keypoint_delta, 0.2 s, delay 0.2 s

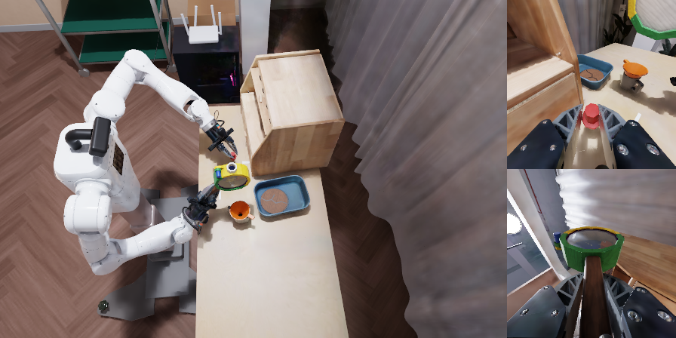R -150 1220 550, 60 -61 52, 66 74 10, 24. L -84 1290 744, 61 54 -57, -68 -1 -74, 21. Camera 1431, 1 89 46, 100 -1 0

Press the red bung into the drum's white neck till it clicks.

R500500500516518502484482498 L514406469490499498466499463
